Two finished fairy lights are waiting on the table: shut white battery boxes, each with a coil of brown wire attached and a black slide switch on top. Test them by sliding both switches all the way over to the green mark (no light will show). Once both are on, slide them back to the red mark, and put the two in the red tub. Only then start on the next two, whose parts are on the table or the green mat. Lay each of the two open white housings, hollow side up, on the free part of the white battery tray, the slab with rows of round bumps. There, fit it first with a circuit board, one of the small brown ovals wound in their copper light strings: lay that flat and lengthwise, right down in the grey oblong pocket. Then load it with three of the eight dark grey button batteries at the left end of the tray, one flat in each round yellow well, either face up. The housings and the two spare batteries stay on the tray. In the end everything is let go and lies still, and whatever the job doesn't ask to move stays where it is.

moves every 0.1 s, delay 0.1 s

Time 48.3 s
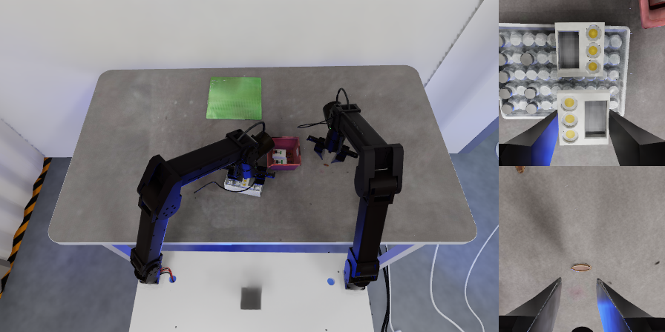C561 R560734386501600499589499455031 L491729363502600509597500477042

L499500501
hold
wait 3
L500508500
L500516500
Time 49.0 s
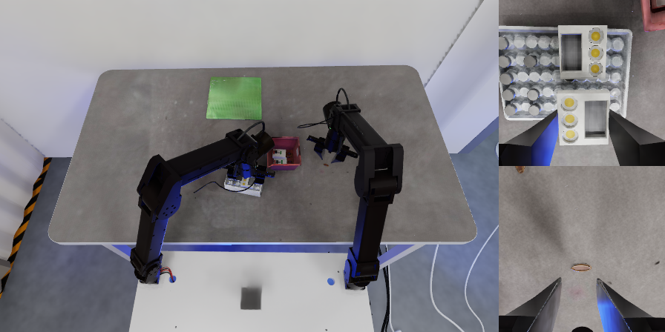C561 R560734386501600499589499455031 L490729364502600509597500478042

L500517501
L501514501
L502508502
L502506501
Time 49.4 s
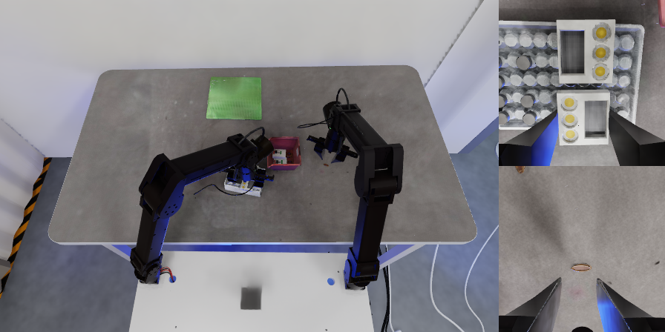C561 R560734386501600499589499455031 L490734363501600509597501478042

L501503501501501500514
L501501500501501500509
L501500500500501500505
L502501499
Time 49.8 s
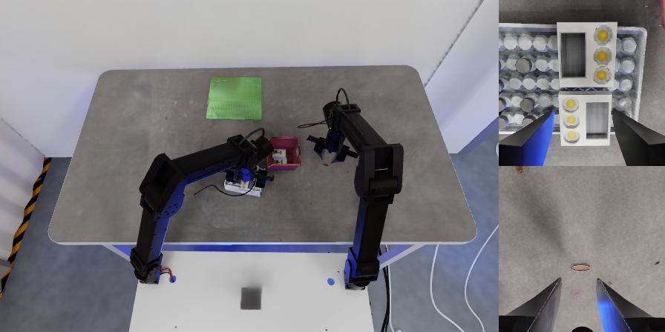C561 R560734386501600499589499455031 L490735364501599510598501478051

L502501499
L502501499
L502501499
hold
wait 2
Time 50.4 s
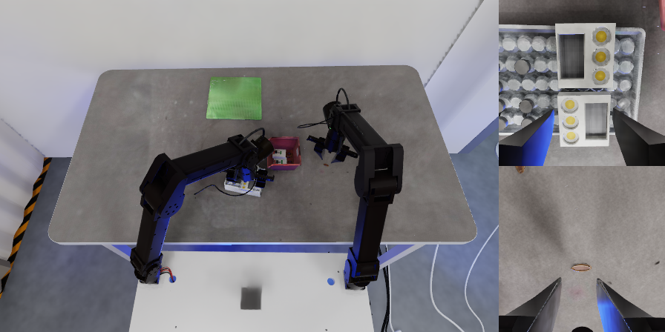C561 R560734386501600499589499455031 L490735364501599510597501477051

L501496499
L500491499
L494483499
L487477499
L465472496500497500500
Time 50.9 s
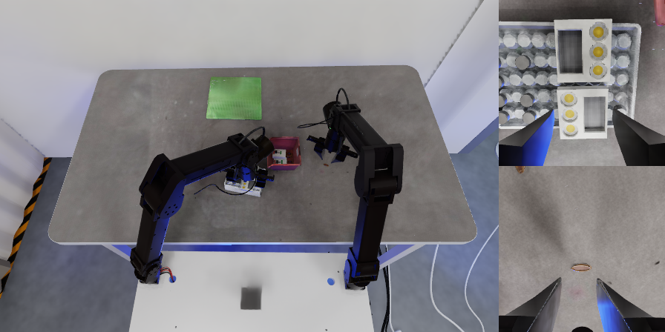C561 R560734386501600499589499455031 L489732363501600509597501477051

L446472494499495500500
L433475492498494500500
L430479492498495500500
L430480490497496500500
